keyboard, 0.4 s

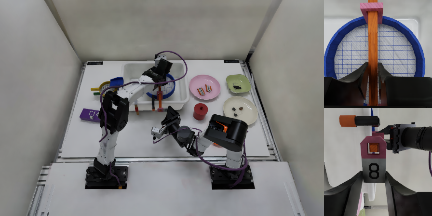R 34 822 486, -54 3 84, 0 -100 3, 36. L -15 820 687, -2 65 76, 100 -1 3, 14. Camera 959, 0 85 52, 100 0 0

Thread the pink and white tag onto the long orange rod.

R> w10 x36 L> x13
